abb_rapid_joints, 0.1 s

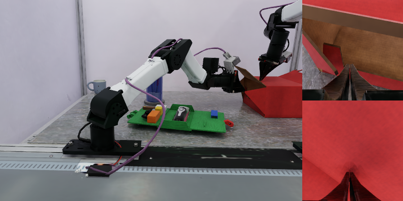R joints -2 118 108 -66 -4 48, 434 -282 138, 24 7 -97, -73 -64 -23, 0. L joints -40 155 117 35 32 1, 476 -220 78, 29 -96 -5, -96 -29 1, 0. Camera -551 157 300, 96 4 -26, 4 -100 0
T_ROB_R: MoveAbsJ [-2.4,118.3,108.3,-65.9,-3.7,48.4], vmax, fine, tool0;
T_ROB_R: g_MoveTo 0.0;
T_ROB_L: MoveAbsJ [-40.5,155.3,116.8,35.1,32.5,1.3], vmax, fine, tool0;
T_ROB_L: g_MoveTo 0.0;

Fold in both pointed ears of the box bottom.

T_ROB_R: MoveAbsJ [-3.2,119.0,107.8,-68.1,-0.5,47.9], vmax, fine, tool0;
T_ROB_L: MoveAbsJ [-40.3,154.4,116.2,35.7,31.9,1.5], vmax, fine, tool0;
